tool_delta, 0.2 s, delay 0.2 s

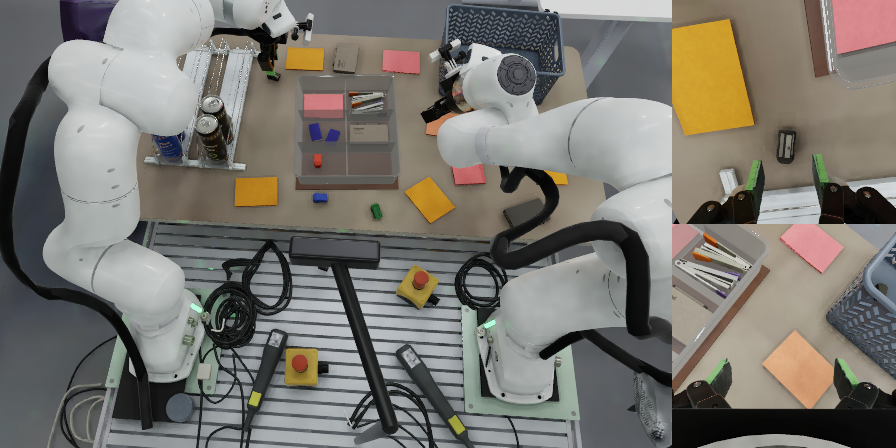R 256 961 742, -17 86 48, 83 -15 54, 88. L -160 1032 922, 0 100 -1, -11 -1 -99, 46. Camera 1082, 1 91 41, 100 -1 0

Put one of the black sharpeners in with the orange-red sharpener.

L501498533500500500499
